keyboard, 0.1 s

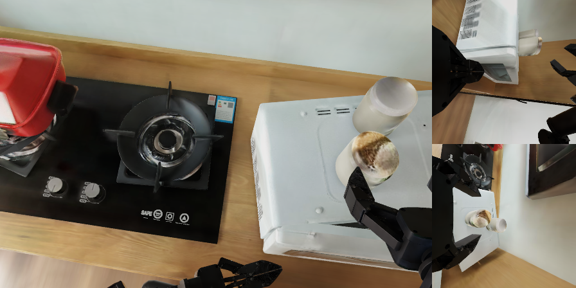R 255 505 159, 5 60 80, 100 1 -7, 103. L 119 777 30, 95 17 25, 25 0 -97, 0. Camera 890, 0 93 37, 100 0 0

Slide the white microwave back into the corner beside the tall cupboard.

L> d5 f1 s1
